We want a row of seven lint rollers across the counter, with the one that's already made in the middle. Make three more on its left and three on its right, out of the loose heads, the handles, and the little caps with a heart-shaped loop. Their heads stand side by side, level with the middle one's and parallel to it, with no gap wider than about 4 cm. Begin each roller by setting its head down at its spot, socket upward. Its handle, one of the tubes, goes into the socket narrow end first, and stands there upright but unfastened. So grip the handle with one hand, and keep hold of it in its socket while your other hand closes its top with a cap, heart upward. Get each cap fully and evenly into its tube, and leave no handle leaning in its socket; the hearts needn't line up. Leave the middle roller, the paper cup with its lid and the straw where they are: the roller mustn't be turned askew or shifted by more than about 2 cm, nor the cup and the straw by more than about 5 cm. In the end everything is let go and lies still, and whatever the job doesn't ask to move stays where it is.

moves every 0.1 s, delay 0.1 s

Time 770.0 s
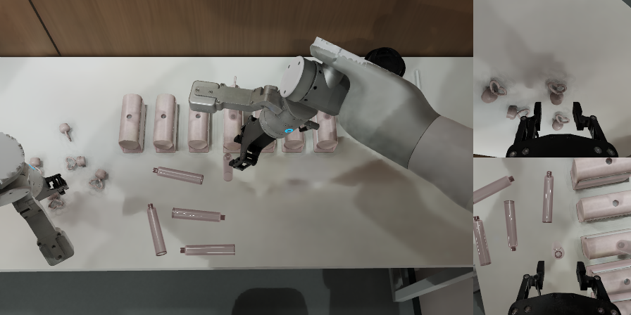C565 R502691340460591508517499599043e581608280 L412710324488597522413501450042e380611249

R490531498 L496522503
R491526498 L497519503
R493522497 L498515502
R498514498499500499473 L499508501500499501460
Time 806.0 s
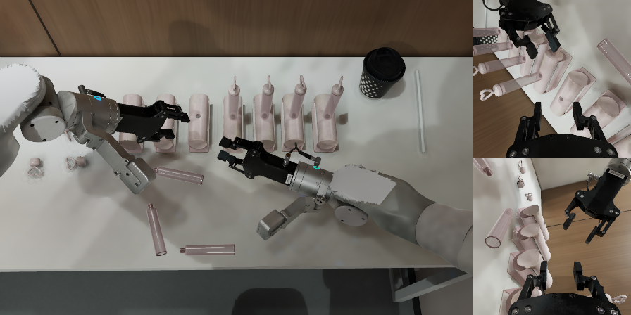C565 R495694343407502536505402518035e592638274 L475686350567570527436572472042e391632264

R489497498513488488500e492493505 L482512494508512507500
R489497499513488489500e492494505 L482512493508513507500
R489496501513489490500 L482512494508513507500
R488497499513489489500 L481511495507512507500
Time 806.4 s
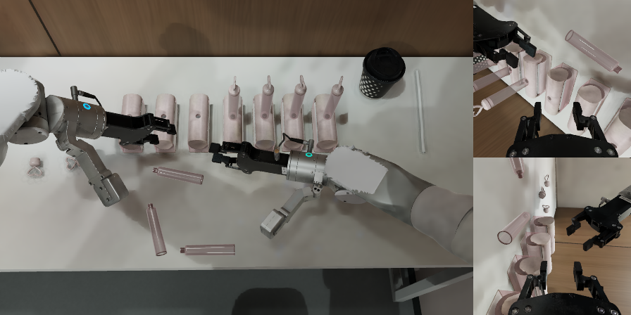C565 R491696342403515521485401500035e588635277 L468690348564573524426567495042e390633262

R489496499513489488500 L482509495507512507500
R490497499513488488500 L482508495507513508500
R490497500513488488500 L482508495507513508500
R489498499513489488500e489492504 L482507496507513507500
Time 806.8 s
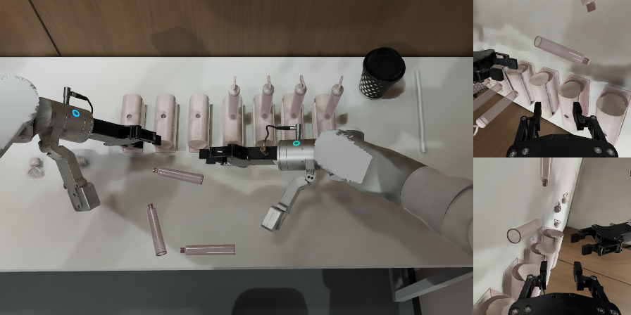C565 R487698340405532508467408477035e582630280 L459694346559578520419556521042e389632261

R489498499513489488500e490493504 L482508496506513507500e498490500
R489496500512488490500 L481508496506513507500e498484502
R489497500512488489500 L479507497506514508500
R489498500513488489500 L479507498506513508500
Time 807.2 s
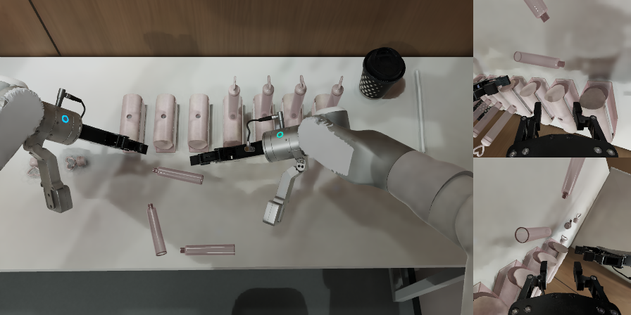C565 R484700339411546500458419459035e577626282 L453697344556582516421546540042e388630261

R490499500513488488500 L480507499506513508500
R490498501513488488500 L479507498505514508500e502481504
R490498501513488488500e485492502 L478507499505515508500e503480505
R491499501512489488500e486494502 L478507500505515509500
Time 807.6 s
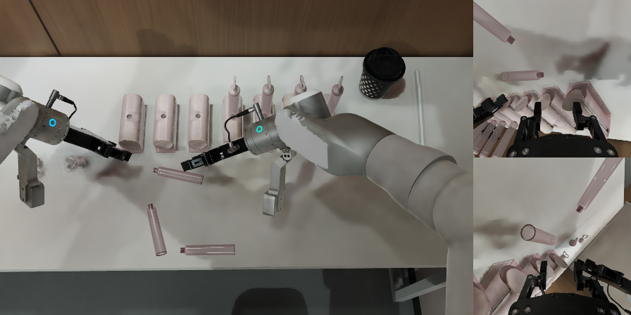C565 R480702339424564495453439436035e568621284 L443700344549586512428532562042e389624262

R489498501512489490500 L479507500505515508500
R489499500512488489500 L479507500505515508500
R490499502513488488500 L478507500504515508500
R491499501513488488500 L479507500504516508500
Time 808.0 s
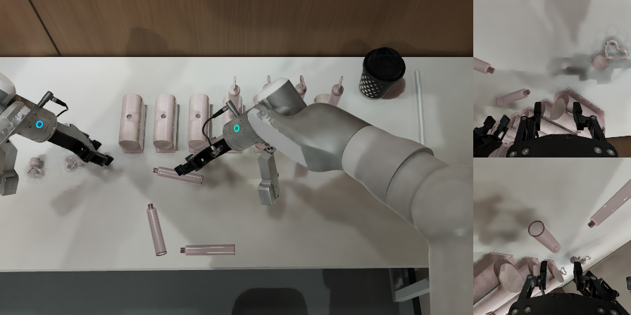C565 R477704338434575495456456422035e562619285 L436702344542590509440520577042e390620263

R491500502512488488500e483496499 L478507501504516508500
R491500503512489488500e484499499 L478506501504515508500
R491499500506494495500 L487504500502508505500
R493501497505494495500 L489503500502508504500
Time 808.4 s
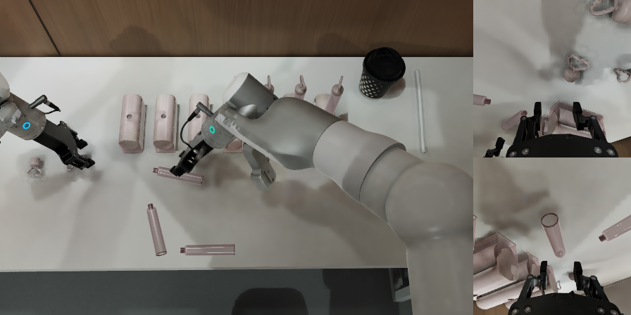C565 R474705340449586499463477410035e554616285 L427705345534594507456509589042e391618265

R495501500507493493500 L487504500502511504500e507489506
R493499500508492493500 L485504501502509505500e508486507
R497496503505496496500e497502500 L489502501501505504500
R497496503504497496500e499505500 L493501501501504503500
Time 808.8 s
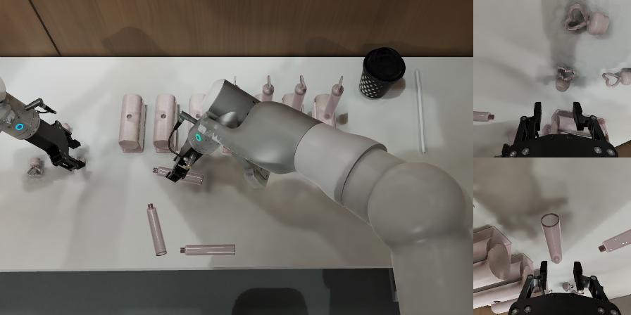C565 R472706339458591502470488405035e550616284 L422706345530595506468504595042e393615266

R496500501503497497500 L493502500501505503500
R495502498503496497500 L492502500501506503500
R496501498504496496500 L492502500501506503500e506493505
R497501499504496496500 L493502501501505503500e506493505
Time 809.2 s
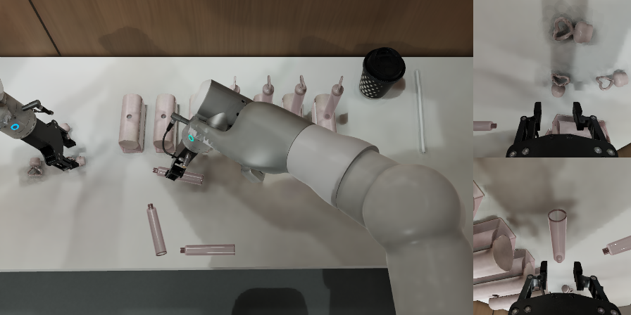C565 R471707339462592505474494404035e548616284 L420707345527596506475501597042e394614267

R497499500504495496500 L491501501501505503500
R498496502503497498500 L494501501500503502500
R498495502e502503501 L498501500
R499495502e503504501
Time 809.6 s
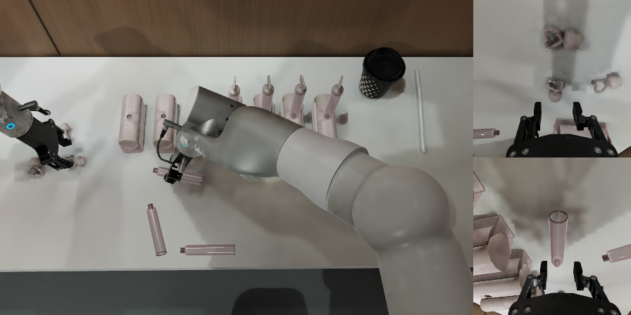C565 R470707340465593507478499402035e546616284 L418707346525597505479500598042e395612268

hold
hold
hold
hold
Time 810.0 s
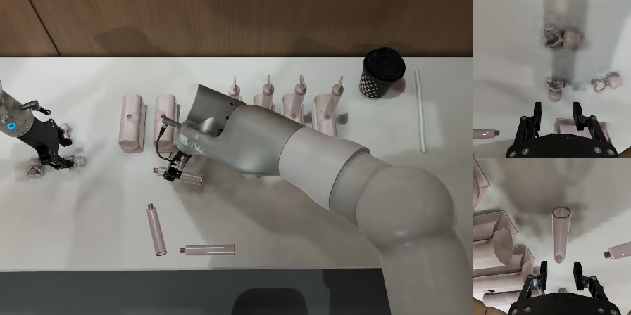C565 R470707340465593507478499402035e547617284 L418707346525597505479500598042e395612268

hold
hold
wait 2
R496513501500500499500 L501513500
R492526502501499498500 L503526500500501501500
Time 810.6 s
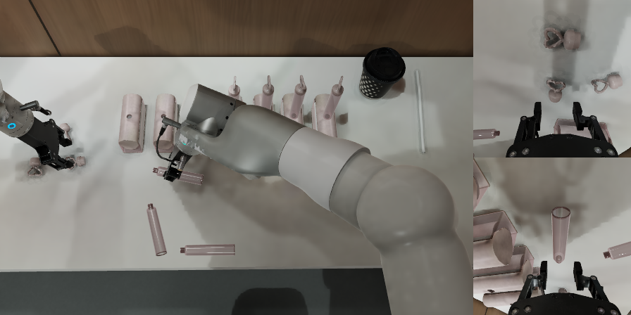C565 R470707340465593507478499402035e546618284 L418708346524597505479500598042e396613268

R490529500 L505528500
R491524500 L506524501
R494512500500500500466 L503513501500500499460
R495504497499501501466 L502503501501500499460
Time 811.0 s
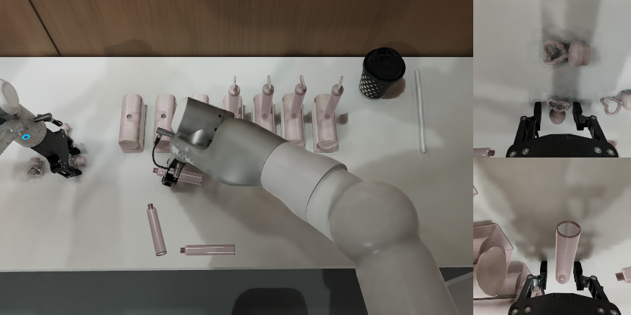C565 R467718340467594507479500402022e541627283 L419718345524597504481500598030e398617271

R498499501500500501479 L501499502501500500470
R500499501500500500481 L500499501500500500480
R500500501500500500481 L500498502500500500480
R500500501500500500481 L500498502501500500480
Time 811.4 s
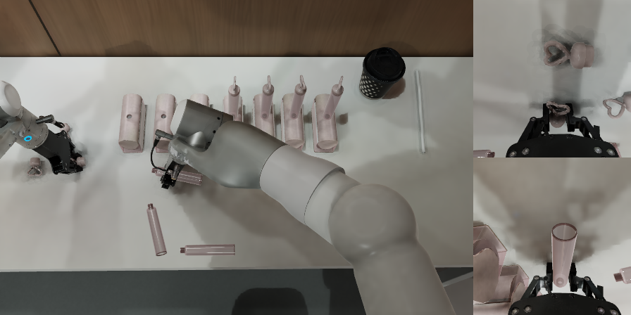C565 R467718340467594507479500402020e542628283 L419718346523597505481500598021e398617271

R499489500499502501490 L502489500500498498490
R499478499498503502490 L503479499499496497490
R499475501496508505490 L506480500498490495490
R499480503494513508490 L510486498497484492490
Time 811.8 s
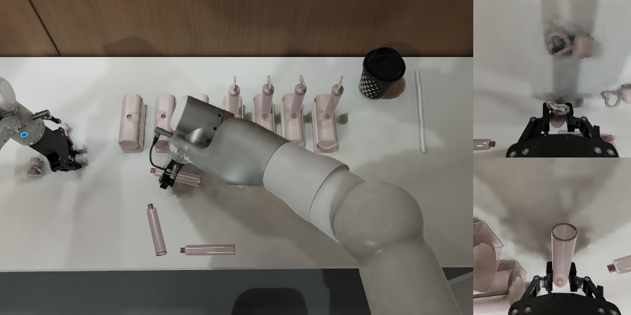C565 R466714339465593505475496403020e544627283 L420713345526596505475502597021e396616269

R498487501492514509490 L510490496496483491490
R497491499491514508490 L509490498496483491490
R497494497490514508490 L509491499495483491490
R497494498490514509490 L509493498495483491490
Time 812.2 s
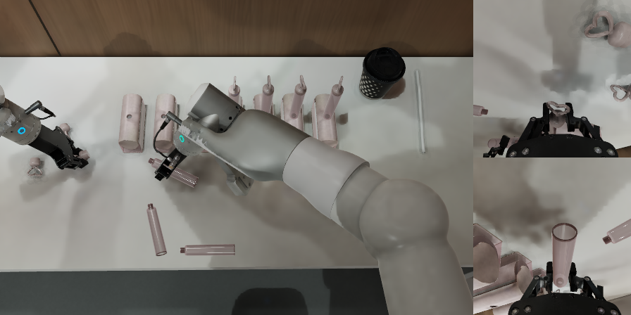C565 R465708339453588503455479413020e550629284 L425708344538592506450515586021e393616266

R497495500490514508490 L509495498495483492490
R496495499490513508490 L509494497495484491490
R496494500490513508490 L509494498495484491490
R498495501490514508490 L507495498494483491490
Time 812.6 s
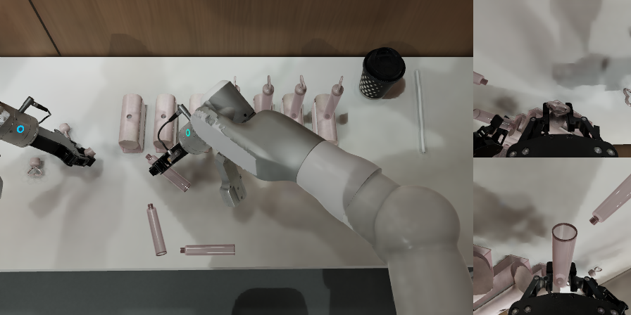C565 R464706339445583502444464425020e555634284 L429706343546588509435526572021e390617264

R496495500490514508490 L508494498494484491490
R496496500489514508490 L507494499494484491490
R496496501489513508490e509506499 L507494500494484490490
R496496501489513508490e509504499 L506495499493484490490
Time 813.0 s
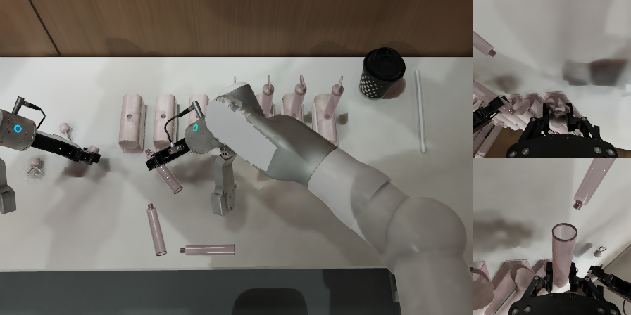C565 R462704339435576502436447445020e559640283 L432703343555582514425542551021e387619260

R498496504490514507490 L506495499493484491490
R497495504490514508490 L506494500493485491490
R496496503489514507490 L505493500493485490490
R496495503489514507490 L504494500493484490490
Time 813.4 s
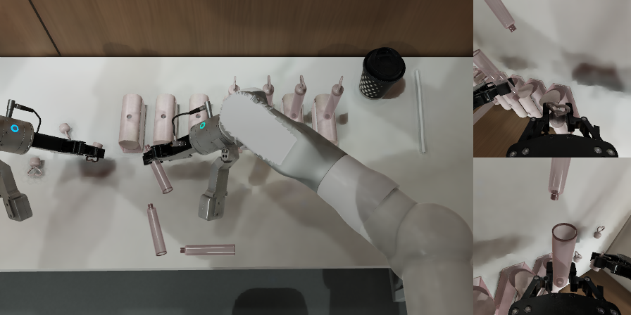C565 R461702341428569505434433468020e562643281 L435700343562576519422557528021e384621257

R495495503489513508490 L503494500492485490490
R497496504489513508490 L503493500492486490490e496497495
R497496505488514507490 L502493502492485490490e496495495
R496496505488514507490 L500494502492485491490
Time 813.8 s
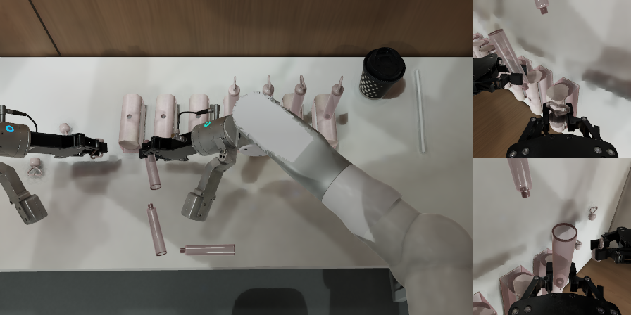C565 R459700343422561510438422492020e564648280 L438697344568568525429570503021e382622254

R496496506488514507490 L500493502492486491490
R497496506488514507490 L500492502492486490490
R497496506488514507490 L500492503492486490490
R497497505488513507490 L499493503491486490490
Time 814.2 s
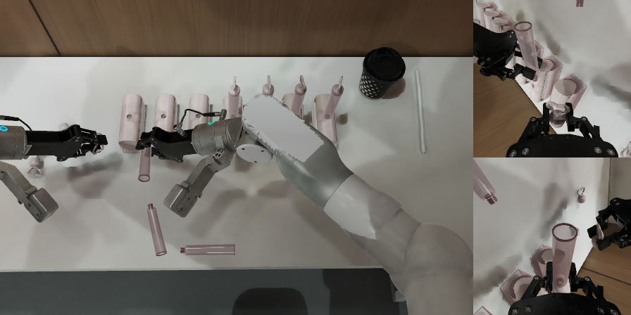C565 R457698345418555516448417519020e566652278 L438693345572562532442579479021e381621252

R497497506488513507490 L499492503491486490490
R498497507487514506490 L498492503491486490490
R498497507487514506490 L499492503491486490490
R497496507487513507490 L499492504491486490490
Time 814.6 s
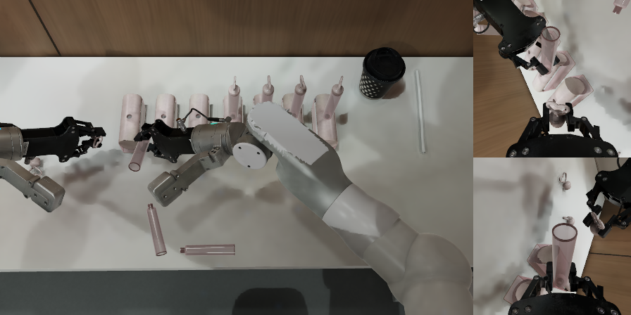C565 R456696348417550524463418543020e566656275 L439689347573555539461582457021e379621249

R497497507487513507490 L499491504490487490490
R497497506488513507490 L498491504490487490490
R497498506488513506490 L498490505490487490490
R497498507487513506490e498504497 L498490505490488490490
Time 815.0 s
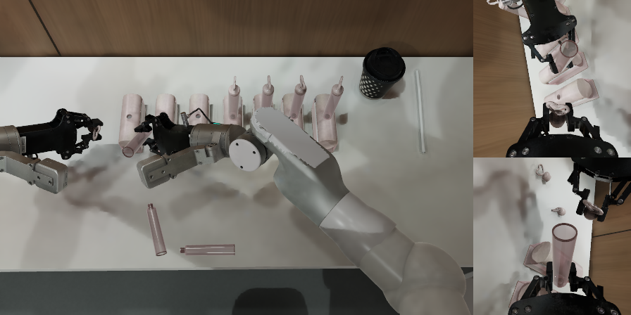C565 R456696352418547532481425563020e565660273 L439685349573551546484578440021e378620247

R497497506487513507490 L498489505490488489490
R498498507488513506490 L498490505490487489490
R497498506487513506490 L499489506490488490490
R497497507487513507490 L500488506489489489490
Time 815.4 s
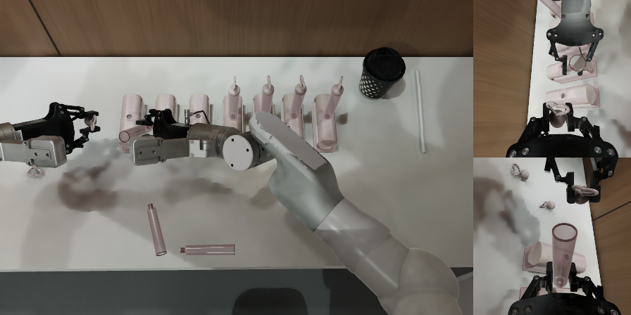C565 R455695356421547540504440580020e563663272 L438681352571547552511566426021e377620245

R496498507487513507490 L499487507489488489490
R497499507487513506490 L499489507489488489490
R497498507487513506490 L501488506490489489490
R497499507487513506490 L501488506490489489490
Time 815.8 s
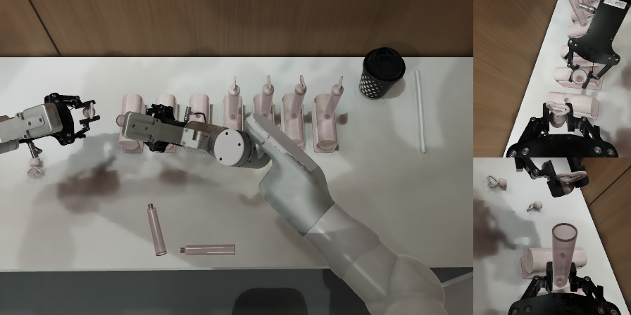C565 R455695359425547546526457586020e559665270 L438676355569545557534549420021e376619244

R495499507487513506490 L502488507489489489490
R496500507487513506490e489499500 L502489507489489489490
R496500506487513506490e489498501 L504489507489490489490
R497499507489511504490 L504490506490491490490
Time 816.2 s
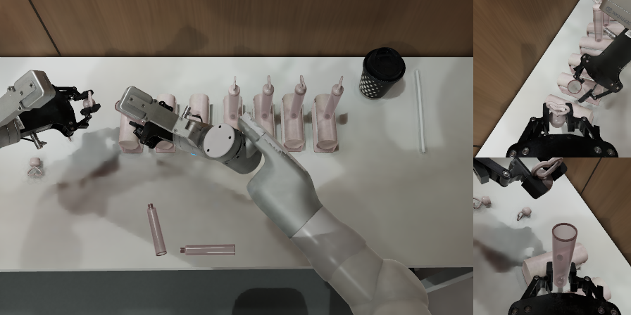C565 R453695361429550550544475587020e554666269 L439673357567545560552530420021e376619243

R495494505494507503490 L503492504494494494490
R497496504494506503490 L503494504495495495490
R497498504492507503490 L503494504494494493490
R497500504492508503490 L504493505493494493490
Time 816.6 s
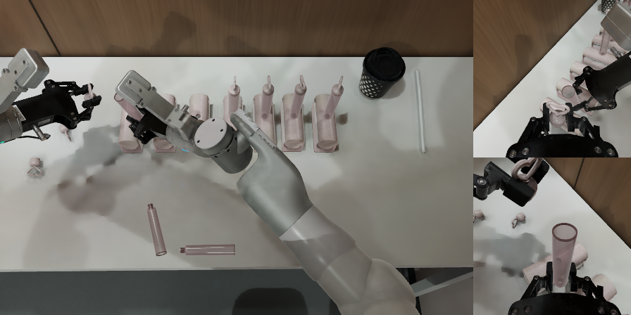C565 R452694363432552552554487583020e550666269 L439670359565545561562515423021e376618244

R497500502495505502490e498496503 L503496503495497496490
R498501501495505502490e499495504 L504495503496496496490
R500498506494507502490 L503495504494494494490
R498495505496505502490 L503495503496497496490
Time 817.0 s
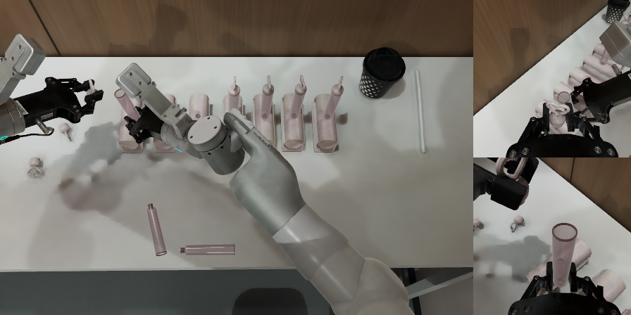C565 R451696363435555553563499578020e548665269 L441668360564545562569501428021e377618244

R498495503 L501497502
R501497503
R501497502
R501497502
R501497502
R500497502
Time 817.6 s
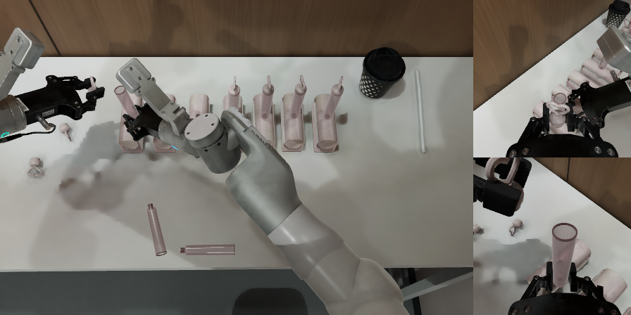C565 R450695363436555553564500577020e546665269 L441668361564545562570500428021e377618245

R500498501
hold
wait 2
R493501506 L501501500
R487502511501499500490 L501501501
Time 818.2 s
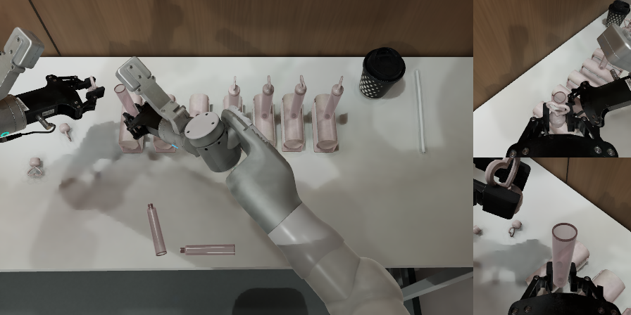C565 R450695364436555554564500577020e545664270 L441668361564545562570500428021e377618245

R487503509 L503501503
R491506507 L504502505
R495507503 L506503506501500500490
R499505503 L507503507
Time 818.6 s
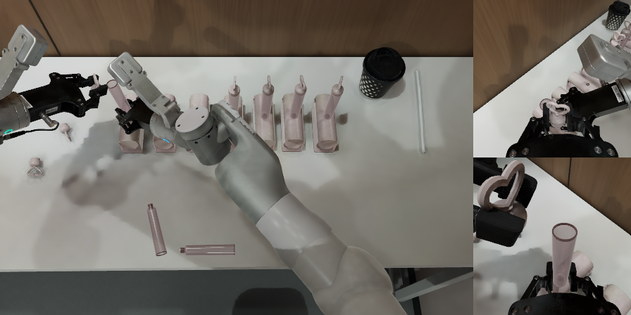C565 R446696368435554553564500577020e541659272 L443668362564545562570500428021e378618247

R499505502 L507504507
R499505502 L507504508501500499490
R500505501 L504504505
R500503501501500500490 L503506503
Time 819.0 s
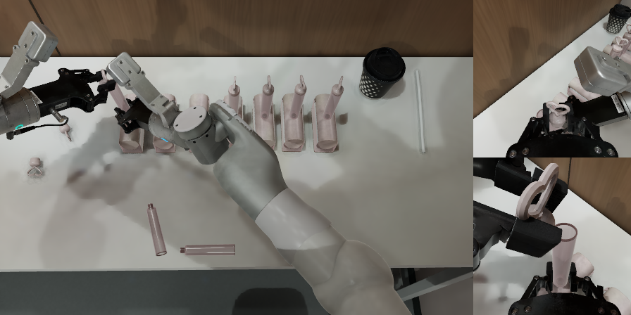C565 R445698368435554553563500577020e541657273 L446668365565543563569500428021e379619250

R499502501 L503505504
R500503501501500501490 L504505503
R502502500505500505490 L503505503
R503503498508500509490 L502507503
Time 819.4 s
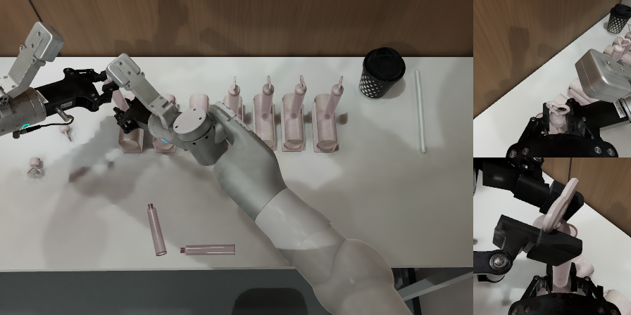C565 R444695370433549556564498577020e542658273 L447670366565543563569500428021e380619251

R505510494507500510490 L501507502
R505509493507500511490e518517492 L501507501
R503508494504500506490e512508497 L500505500
R502510496 L500503500
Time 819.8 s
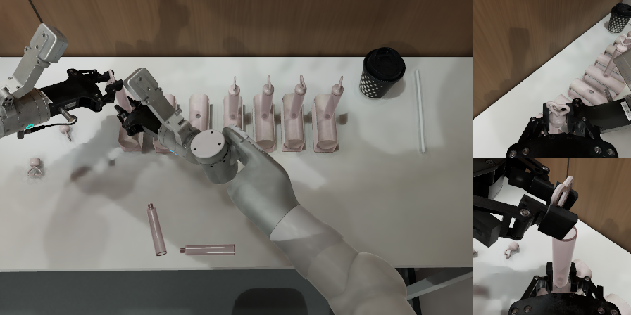C565 R446697369428533561564499577020e547664271 L448671367565543563569501428021e381620252

R500505497 L499502500
R500504497 L499502500
R500504497 L499502499
R500505497 L500502499
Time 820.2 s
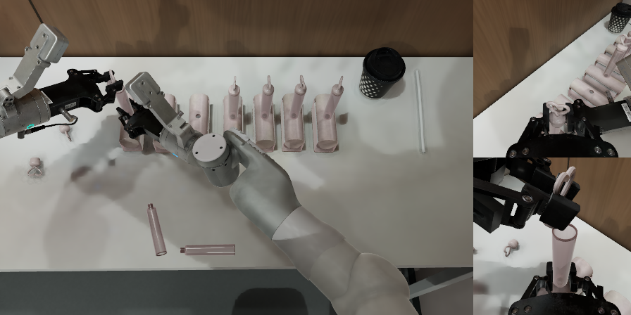C565 R446697368428534561564498577020e548664270 L448671367565543563569501428021e381620252

R500505498
R500503499
hold
hold
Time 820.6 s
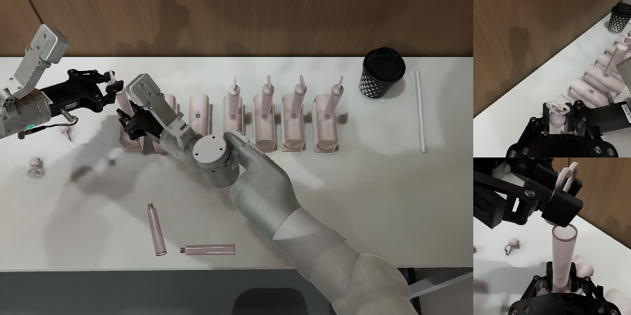C565 R446698368428534560564499577020e548664270 L448672367565543563569500428021e381620252

L500506501
L500511501
L500510501
L501507501
L502505502
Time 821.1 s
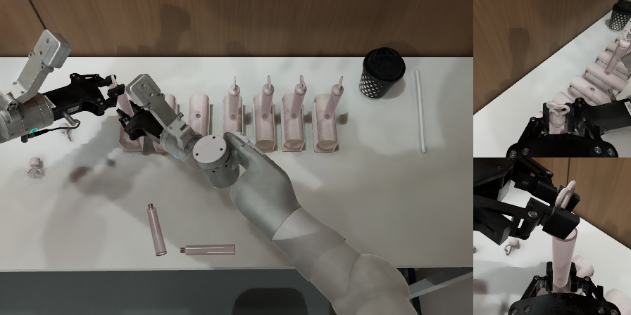C565 R446698368428534560564499577020e548664270 L448675367565543563570500428021e381621253

L503505502
L503506502
L503506502501500500490
L502506501
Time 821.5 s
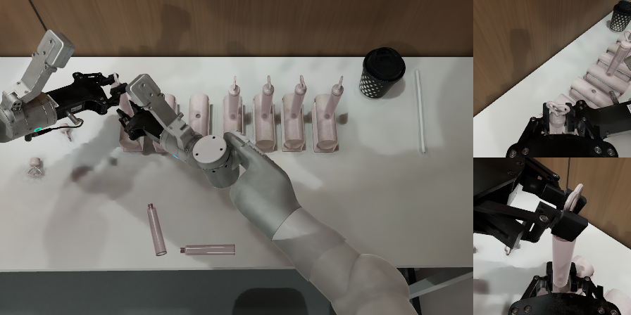C565 R446698368428534560564499577020e548664270 L449675368565542563570501428021e382622254

L500505499504500495490
L500502499509500491490
L498503498510500490490
L498502498509500491490
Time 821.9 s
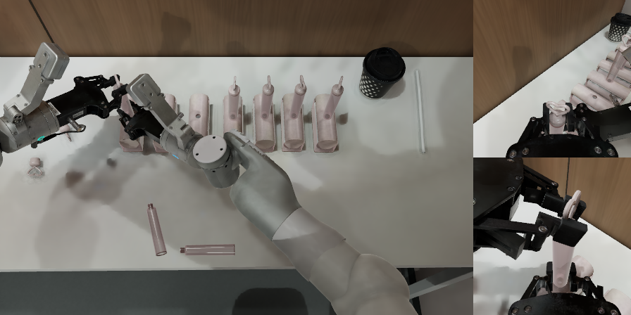C565 R446698368428534561564499577020e548664270 L449676368568530567570502428021e382625253

L498502499504500495490
L499502499
hold
hold
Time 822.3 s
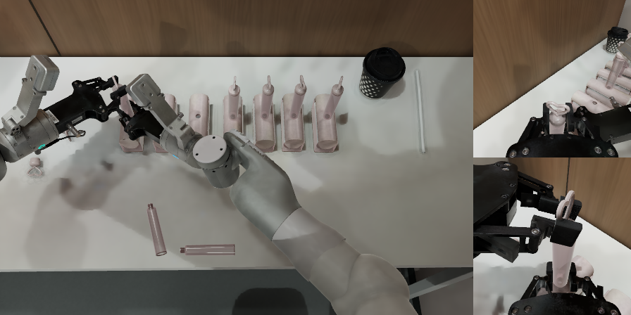C565 R446698368428534560564499577020e548664270 L449676368570522568570501428021e382628253

L500501500500500500515
L500501500500500500515
L500501500500500500512
hold
hold
